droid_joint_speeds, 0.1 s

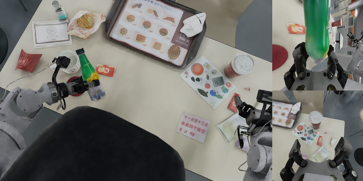R joints -97 -45 102 -117 -43 -3 48, 461 -349 205, 80 20 -57, 25 -97 1, 120. L joints 129 -66 -101 -123 11 -6 -37, 278 213 122, 66 -58 -48, 6 -60 80, 67. Camera 186 -19 1031, 15 7 -99, 43 -90 0

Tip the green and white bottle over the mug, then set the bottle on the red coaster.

[0.00, 0.00, 0.00, 0.00, 0.00, 0.00, 0.00, 0.00, -0.01, -0.23, -0.19, 0.03, -0.67, 0.68, -0.14, 0.78]
